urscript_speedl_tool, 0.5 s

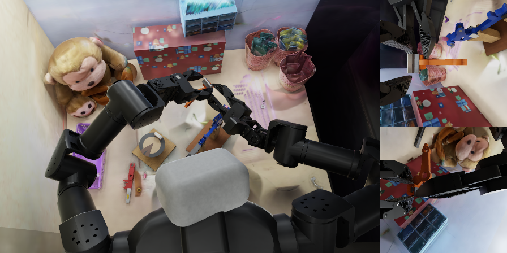R 57 988 515, -58 16 80, 57 -61 54, 25. L 37 959 522, 63 62 47, -58 -2 81, 51. Camera 1266, -2 93 35, 100 2 0

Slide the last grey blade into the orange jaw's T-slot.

speedl(in_tool([0.000, 0.000, 0.000, 0.00, 0.00, 0.00]), a=5) # right
rq_move(255) # right
speedl(in_tool([0.000, -0.001, 0.000, 0.00, 0.00, 0.00]), a=5) # left
rq_move(144) # left
